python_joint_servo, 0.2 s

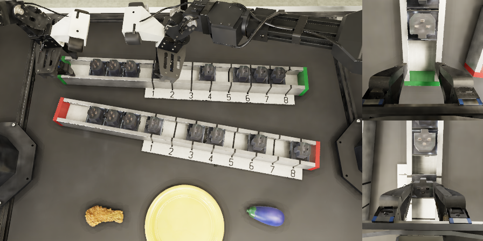R joints -26 36 -16 11 50 -29, 228 65 68, 1 41 -91, 100 -5 -1, 31. L joints 59 -3 40 -11 47 70, 245 288 57, 0 -19 -98, -100 5 -1, 45. Camera -119 10 684, 32 0 -95, -1 -100 -1
right.servo_j([-0.453, 0.634, -0.287, 0.200, 0.878, -0.509])
right.gripper.move(0.031)
left.servo_j([1.022, -0.054, 0.707, -0.200, 0.826, 1.219])
left.gripper.move(0.045)

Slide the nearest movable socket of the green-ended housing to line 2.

right.servo_j([-0.489, 0.519, -0.137, 0.226, 0.825, -0.561])
right.gripper.move(0.021)
left.servo_j([1.022, -0.046, 0.720, -0.190, 0.833, 1.217])
left.gripper.move(0.044)
